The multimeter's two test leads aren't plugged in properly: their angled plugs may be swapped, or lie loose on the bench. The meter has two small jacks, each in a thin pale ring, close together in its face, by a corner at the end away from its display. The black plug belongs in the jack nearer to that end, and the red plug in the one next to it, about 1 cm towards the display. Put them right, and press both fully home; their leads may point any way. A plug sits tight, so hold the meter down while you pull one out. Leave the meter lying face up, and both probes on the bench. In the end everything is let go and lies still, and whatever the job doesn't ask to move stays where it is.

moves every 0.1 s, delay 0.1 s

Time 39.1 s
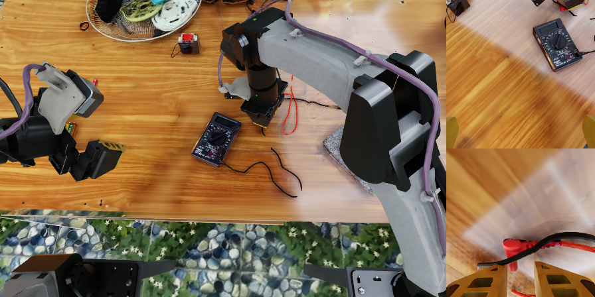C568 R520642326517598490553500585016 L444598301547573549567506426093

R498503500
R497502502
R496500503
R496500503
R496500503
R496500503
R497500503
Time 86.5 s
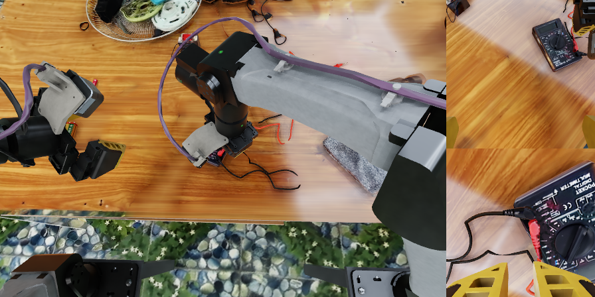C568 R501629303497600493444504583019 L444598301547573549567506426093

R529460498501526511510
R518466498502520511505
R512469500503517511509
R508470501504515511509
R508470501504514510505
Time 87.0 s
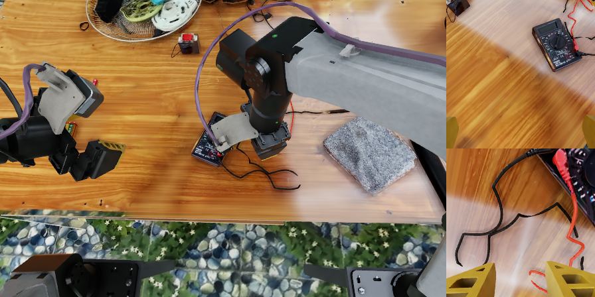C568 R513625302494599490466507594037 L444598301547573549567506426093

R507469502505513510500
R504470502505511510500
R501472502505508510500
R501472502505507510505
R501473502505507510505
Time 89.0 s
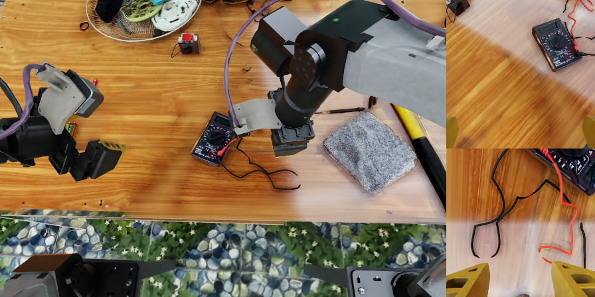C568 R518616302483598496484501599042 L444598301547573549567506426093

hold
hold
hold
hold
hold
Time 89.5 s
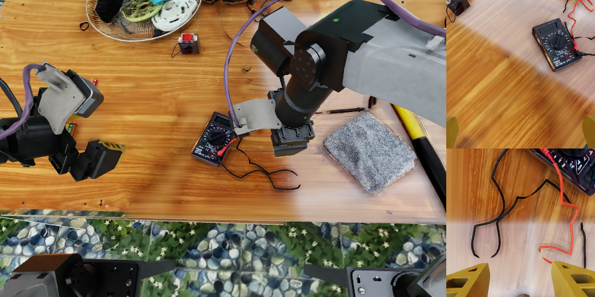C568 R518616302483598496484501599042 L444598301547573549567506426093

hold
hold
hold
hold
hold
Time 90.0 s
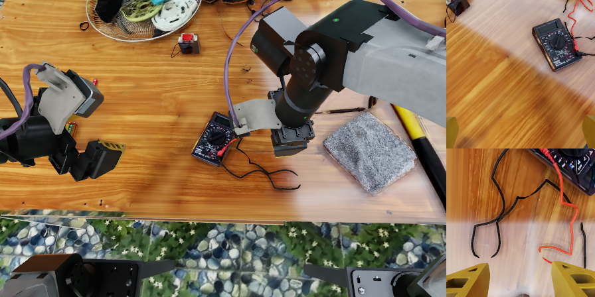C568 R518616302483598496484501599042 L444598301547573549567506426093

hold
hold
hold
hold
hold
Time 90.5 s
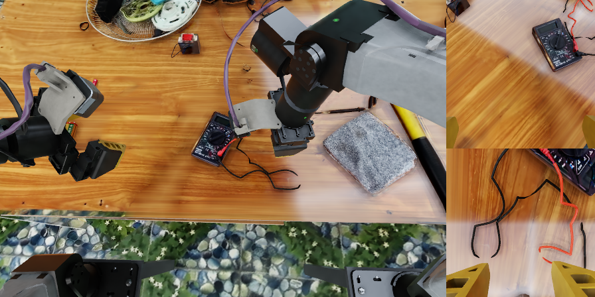C568 R518616302483598496484501599042 L444598301547573549567506426093

done
